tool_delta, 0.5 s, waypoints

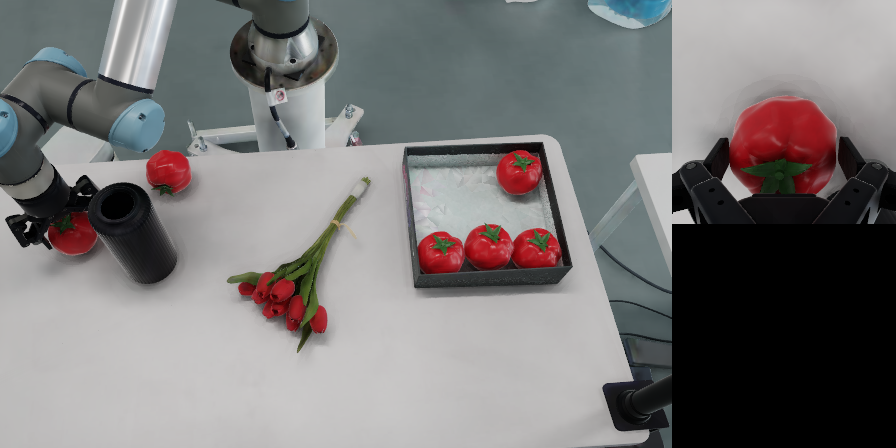R -452 936 488, 0 100 0, 80 0 60, 88. Camera 973, 1 88 47, 100 -1 0

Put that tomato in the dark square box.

R500500501500500500459
